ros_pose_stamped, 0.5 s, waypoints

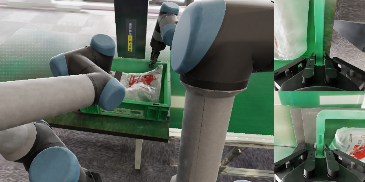R 603 48 134, -1 18 -98, -100 -4 0, 15. L 313 255 133, 0 24 -97, -100 -3 -1, 16. Camera -126 18 702, 67 10 -73, 16 -99 2
right_pose: {position: {x: 0.6025, y: 0.0484, z: 0.1338}, orientation: {x: -0.719, y: 0.690, z: 0.064, w: 0.062}}
right_gripper: {position: 0.0154}
left_pose: {position: {x: 0.3132, y: 0.2550, z: 0.1326}, orientation: {x: -0.713, y: 0.691, z: 0.086, w: 0.087}}
left_gripper: {position: 0.0162}

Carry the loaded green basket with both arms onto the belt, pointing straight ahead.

right_pose: {position: {x: 0.6018, y: 0.0472, z: 0.1632}, orientation: {x: -0.719, y: 0.690, z: 0.064, w: 0.061}}
right_gripper: {position: 0.0000}
left_pose: {position: {x: 0.3134, y: 0.2558, z: 0.1636}, orientation: {x: -0.714, y: 0.689, z: 0.087, w: 0.086}}
left_gripper: {position: 0.0001}
